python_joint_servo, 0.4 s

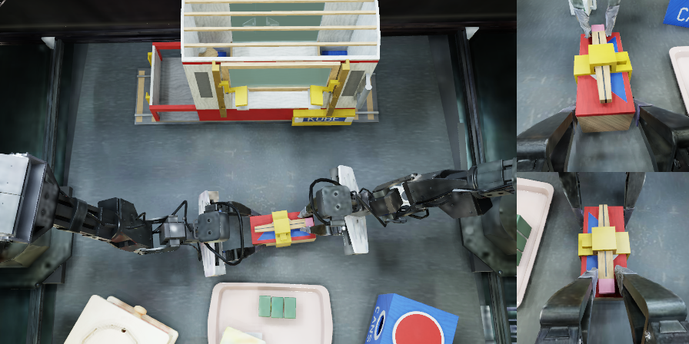R joints -6 -1 54 -33 -17 25, 2 -70 72, -9 77 -63, 99 10 -1, 16. L joints -6 21 51 -14 -51 6, -7 17 34, 7 -92 -39, -100 -8 0, 52. Camera -147 20 976, 26 -1 -96, -2 -100 0
right.servo_j([-0.106, -0.016, 0.942, -0.571, -0.295, 0.434])
right.gripper.move(0.016)
left.servo_j([-0.104, 0.371, 0.887, -0.242, -0.894, 0.100])
left.gripper.move(0.052)

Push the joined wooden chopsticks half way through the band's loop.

right.servo_j([-0.103, -0.010, 0.936, -0.564, -0.293, 0.432])
right.gripper.move(0.013)
left.gripper.move(0.010)
